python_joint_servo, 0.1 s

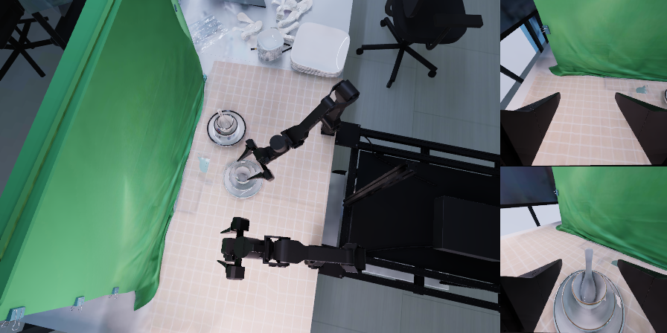R joints 45 92 44 31 6 2, 344 17 158, 75 59 -30, 62 -79 0, 85. L joints 6 72 82 -49 0 1, 354 335 310, 77 7 -64, 9 -100 -1, 85. Camera 258 353 1322, 5 -29 -96, -98 -19 0
right.servo_j([0.778, 1.611, 0.765, 0.534, 0.107, 0.039])
right.gripper.move(0.085)
left.servo_j([0.100, 1.252, 1.423, -0.856, 0.005, 0.017])
left.gripper.move(0.085)

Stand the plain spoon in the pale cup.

right.servo_j([0.720, 1.583, 0.806, 0.496, 0.098, 0.037])
right.gripper.move(0.086)
left.gripper.move(0.086)
